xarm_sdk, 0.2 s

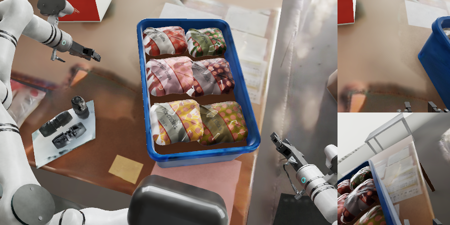R 393 -257 188, 78 34 -53, 3 -86 -50, 44. L 518 379 182, 40 -28 -87, -7 -96 27, 35. Camera 1 -2 952, 45 9 -89, 27 -96 3
right.set_servo_cartesian([392.9, -257.3, 187.6, -136.3, -43.1, -30.9])
right.set_gripper_position(577)
left.set_servo_cartesian([517.6, 379.3, 181.6, 162.6, -23.9, 3.3])
left.set_gripper_position(459)

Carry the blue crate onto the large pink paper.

right.set_servo_cartesian([388.7, -242.7, 191.7, -133.5, -38.1, -32.2])
right.set_gripper_position(531)
left.set_servo_cartesian([568.7, 366.1, 179.2, 154.3, -29.2, 17.2])
left.set_gripper_position(445)
